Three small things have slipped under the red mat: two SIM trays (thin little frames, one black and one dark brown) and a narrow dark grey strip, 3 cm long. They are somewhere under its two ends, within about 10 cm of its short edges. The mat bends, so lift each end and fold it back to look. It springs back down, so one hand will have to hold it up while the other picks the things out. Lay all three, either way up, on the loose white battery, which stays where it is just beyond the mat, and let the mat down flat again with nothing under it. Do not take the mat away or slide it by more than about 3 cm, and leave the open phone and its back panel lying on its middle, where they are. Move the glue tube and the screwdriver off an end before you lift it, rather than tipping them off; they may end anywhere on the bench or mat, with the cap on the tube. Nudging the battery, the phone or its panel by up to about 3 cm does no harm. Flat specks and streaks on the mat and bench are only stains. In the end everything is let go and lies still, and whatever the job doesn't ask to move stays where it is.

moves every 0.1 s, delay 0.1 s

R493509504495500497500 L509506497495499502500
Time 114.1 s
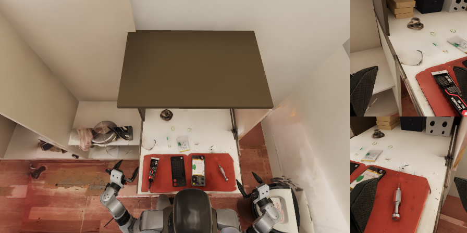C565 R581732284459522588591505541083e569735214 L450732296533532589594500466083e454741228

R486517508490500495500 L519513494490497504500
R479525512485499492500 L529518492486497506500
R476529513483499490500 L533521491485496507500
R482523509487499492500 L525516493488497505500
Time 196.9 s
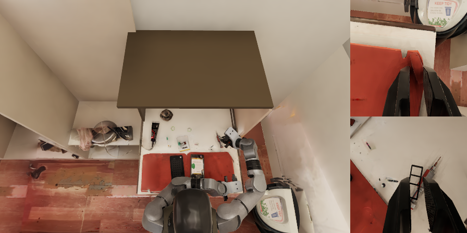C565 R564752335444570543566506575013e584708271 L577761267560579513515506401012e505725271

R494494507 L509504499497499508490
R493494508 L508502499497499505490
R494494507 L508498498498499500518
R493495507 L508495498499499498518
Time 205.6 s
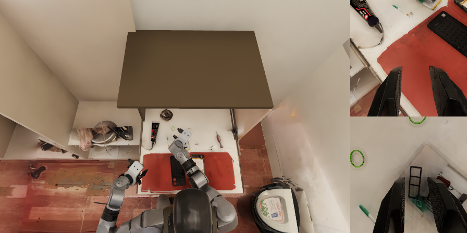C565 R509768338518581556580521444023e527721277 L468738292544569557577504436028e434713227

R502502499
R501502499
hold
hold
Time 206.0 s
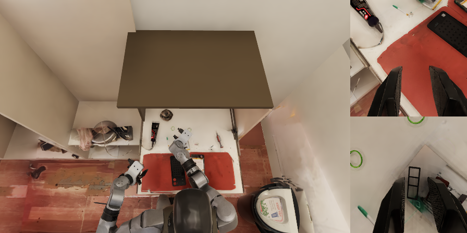C565 R510768338518581555580521443023e527722277 L468738292544569557577504436028e434713227

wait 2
R500489499
R499478498
R503472497501496500500
R508473496502492500500
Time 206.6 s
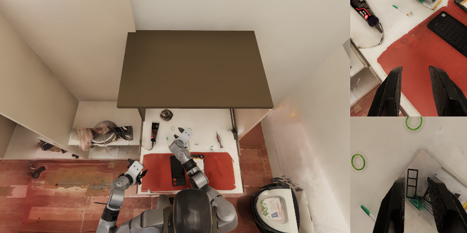C565 R511764338519581555580520443023e528723276 L468738292544569557577504436028e434713227

R513478495503485499500
R516480496505481499500
R516482494505478498500
R516483493505477499500
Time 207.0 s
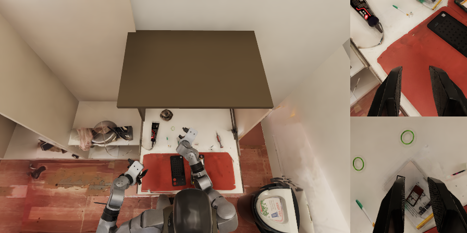C565 R518758336513579560588519456023e534729274 L468738292544569557577504436028e434713227

R516485493505476499500e517510496
R517486493505477499500e516507498
R520487493504478499500
R521488492504478499500
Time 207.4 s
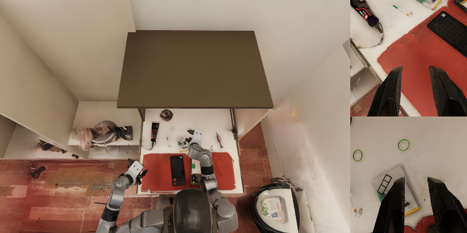C565 R526753335499575566597517481023e542733273 L468738292544569557577504436028e434713227

R519489491504477500500
R517489491504477501500
R509493493502484502500e531496501
R507494494501486502500e531495500
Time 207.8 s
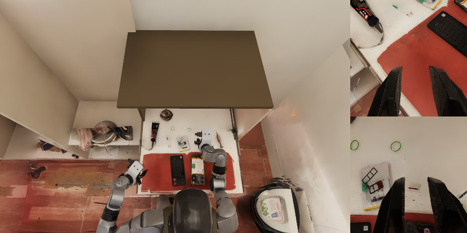C565 R535749333486572568599514505023e552732274 L468738292544569557577504436028e434713227

R506495494501487501500
R506495493501487502500
R505497494501490502500
R505496496501492502500e524493496
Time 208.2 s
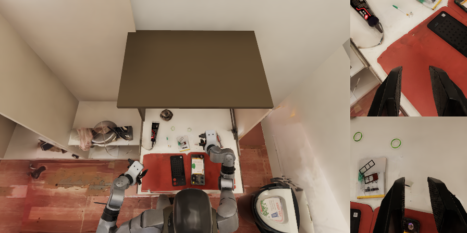C565 R539747332477571566597513520023e561730274 L468738292544569557577504436028e434713227

R507496497501494501500e525491496
R505497497500494501500
R498497496500493503500
R504497498500495502500
